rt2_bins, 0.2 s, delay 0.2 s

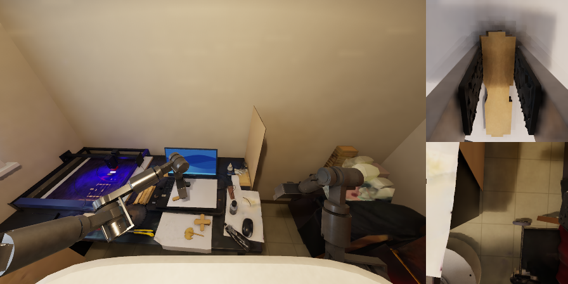R 468 -366 181, 35 0 -94, -1 -100 0, 94. L 569 191 52, 0 -1 -100, -94 -35 0, 20. Base. Camera 57 0 828, 81 0 -58, 0 -100 0

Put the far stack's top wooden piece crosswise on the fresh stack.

0 128 128 128 128 128 128 1 127 127 134 128 128 128 211 128 128 128
